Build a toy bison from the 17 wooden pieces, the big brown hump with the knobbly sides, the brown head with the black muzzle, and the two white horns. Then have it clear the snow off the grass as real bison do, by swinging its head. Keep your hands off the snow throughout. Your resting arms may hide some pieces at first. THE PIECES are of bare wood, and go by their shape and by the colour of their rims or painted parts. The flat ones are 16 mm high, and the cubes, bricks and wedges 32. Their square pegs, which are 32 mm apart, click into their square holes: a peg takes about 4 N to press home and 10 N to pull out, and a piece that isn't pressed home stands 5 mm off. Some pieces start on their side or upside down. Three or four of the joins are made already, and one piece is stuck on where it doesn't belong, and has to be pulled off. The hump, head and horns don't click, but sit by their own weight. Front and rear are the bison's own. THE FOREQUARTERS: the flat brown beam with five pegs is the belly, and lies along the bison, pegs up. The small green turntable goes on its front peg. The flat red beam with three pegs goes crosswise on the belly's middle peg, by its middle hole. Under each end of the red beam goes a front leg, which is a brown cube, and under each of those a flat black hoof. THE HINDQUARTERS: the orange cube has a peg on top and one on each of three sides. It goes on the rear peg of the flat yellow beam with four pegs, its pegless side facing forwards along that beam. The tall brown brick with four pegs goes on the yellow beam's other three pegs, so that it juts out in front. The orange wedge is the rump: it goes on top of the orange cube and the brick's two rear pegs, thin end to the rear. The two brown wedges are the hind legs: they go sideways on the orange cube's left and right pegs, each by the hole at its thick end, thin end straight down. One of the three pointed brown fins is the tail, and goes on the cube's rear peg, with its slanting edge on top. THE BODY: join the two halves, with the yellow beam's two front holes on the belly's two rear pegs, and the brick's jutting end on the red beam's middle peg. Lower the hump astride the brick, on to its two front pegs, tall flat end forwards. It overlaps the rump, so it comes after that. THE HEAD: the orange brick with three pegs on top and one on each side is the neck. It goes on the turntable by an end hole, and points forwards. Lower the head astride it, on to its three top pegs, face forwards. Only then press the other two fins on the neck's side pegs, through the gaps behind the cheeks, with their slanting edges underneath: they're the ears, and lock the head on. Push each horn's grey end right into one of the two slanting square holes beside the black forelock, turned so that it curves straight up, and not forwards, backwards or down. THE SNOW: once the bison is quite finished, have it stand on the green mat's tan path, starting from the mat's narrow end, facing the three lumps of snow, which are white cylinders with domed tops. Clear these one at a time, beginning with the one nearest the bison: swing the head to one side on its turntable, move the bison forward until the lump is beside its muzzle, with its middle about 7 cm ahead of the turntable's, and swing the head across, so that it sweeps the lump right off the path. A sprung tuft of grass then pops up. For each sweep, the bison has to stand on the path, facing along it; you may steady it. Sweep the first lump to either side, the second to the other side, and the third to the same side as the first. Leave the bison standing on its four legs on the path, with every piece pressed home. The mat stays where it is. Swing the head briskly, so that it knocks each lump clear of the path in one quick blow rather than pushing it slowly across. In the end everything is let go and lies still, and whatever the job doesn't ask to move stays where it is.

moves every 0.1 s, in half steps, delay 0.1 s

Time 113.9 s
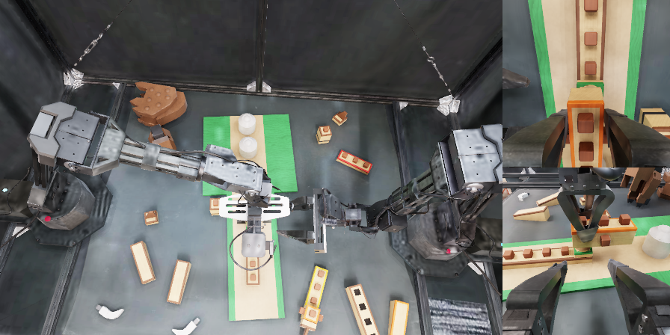C564 R522699314403523505505502600048 L509702310502600503600498504031

R519528496501498491500 L495510504
R519528496501498491500 L495510504
R519528493501496491500 L495512504
R519528493501496491500 L495510504
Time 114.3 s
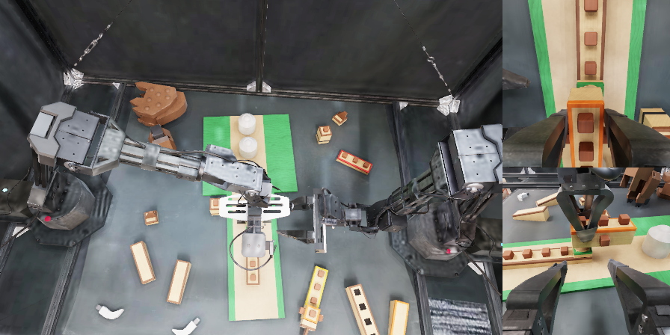C564 R522699314403523505506503600048 L509702310502600503600498504031

R519528493501496491500 L495488504
R520528494501496491500 L495466504
R520528494501496491500 L498448515502498501490
R518528494501498491500 L512430526500498496490
R519528496501498491500 L513450520500498493490
R519528496501498491500 L513474513498498492490
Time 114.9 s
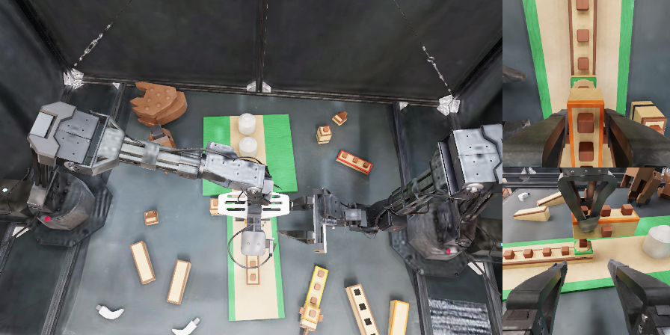C564 R522699314403523505506503600048 L507699311498600503600502504031

R519528493501496491500 L510490506498498492490
R519528493501496491500 L507490504500498493490
R519528493501496491500 L501496506
R520528494501496491500 L501496503
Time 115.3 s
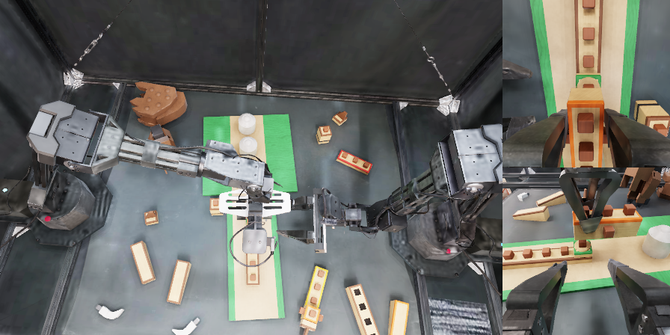C564 R522699314403523505506503600048 L509699311500600503600500505031

R520528494501496491500 L501498503
R518528494501498491500 L502500501
R518528494501498491500 L501502498
R519528496501498491500
